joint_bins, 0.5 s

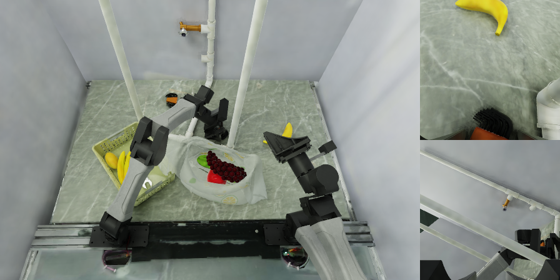R joints 12 20 22 11 -13 69, 222 -179 310, 88 42 22, 35 -28 -90, 41. L joints -31 145 123 -43 43 58, 429 -60 13, -9 -74 -67, -99 14 -2, 73. Camera -177 18 953, 52 -3 -86, -2 -100 3

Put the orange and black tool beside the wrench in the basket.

128 128 128 128 128 128 139 127 128 127 129 128 129 220
